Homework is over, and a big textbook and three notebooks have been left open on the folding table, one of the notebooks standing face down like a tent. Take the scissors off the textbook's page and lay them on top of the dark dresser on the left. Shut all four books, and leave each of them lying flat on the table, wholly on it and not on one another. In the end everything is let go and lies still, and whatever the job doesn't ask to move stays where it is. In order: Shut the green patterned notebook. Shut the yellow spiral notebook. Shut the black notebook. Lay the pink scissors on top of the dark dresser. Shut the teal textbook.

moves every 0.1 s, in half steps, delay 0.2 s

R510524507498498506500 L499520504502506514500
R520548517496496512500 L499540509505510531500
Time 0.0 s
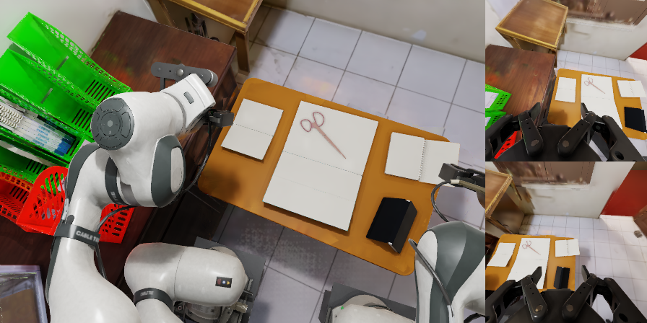C571 R587674293514588546595502468088e529628154 L455677336516588545596497473089e431627187

R529570525496494519500 L498556513508516543500
R536580536496492522500 L498566516508518550500
R537584541495492524500 L494568518509520553500
R537584544495492524500 L490568520510520554500
R537582544495492524500 L488566521510520554500
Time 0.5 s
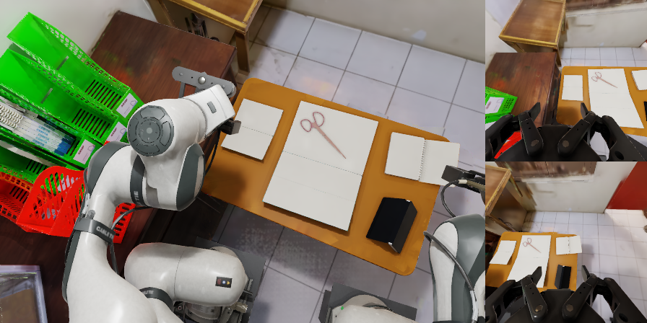C571 R591684294506590544595509469088e534623158 L456685337502588547593516466089e434626188

R541578546495492521500 L488566521510518554500
R545574547495492521500 L488564521510518554500
R547572548495494521500 L489564522510516554500
R549574548495494521500 L490564520511516553500
R552576547495494521500 L492566519510516551500
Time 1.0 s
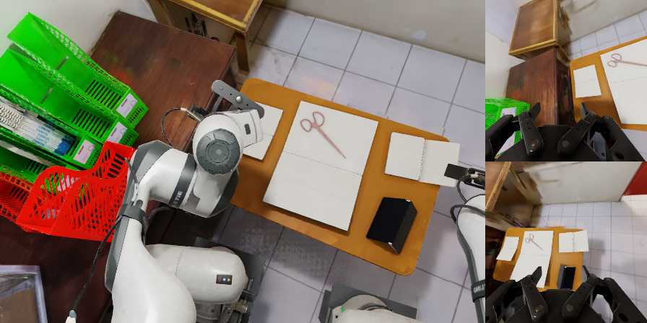C571 R595699299492591541594521473088e545613169 L456697339481583552578545456089e441623190

R553576546494494518500 L499576519505524541500
R556578545494494518500 L509588519498532530500
R556578545493494517500 L516600516490538520500
R559580545493494517500 L515612511484540516500
R557582544491492516500 L511614508482540514500e551440631
